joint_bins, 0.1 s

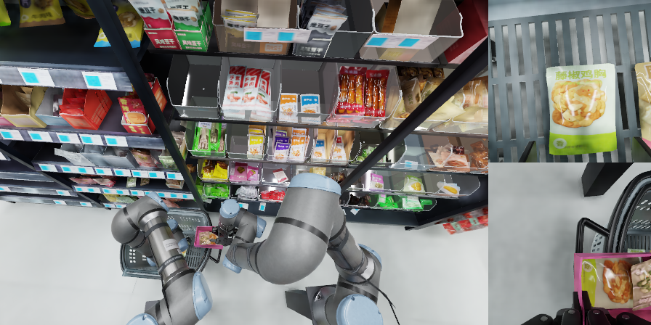R joints -30 -130 -121 -16 102 -113, 322 98 550, -16 15 -98, 13 98 13, 5. L joints -58 -193 -89 4 96 -136, 385 427 96, -18 1 -98, 21 98 -2, 88. Camera 114 27 1622, 51 -5 -86, -7 -100 1

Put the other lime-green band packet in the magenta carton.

128 128 128 128 128 128 0 128 126 132 126 128 128 255
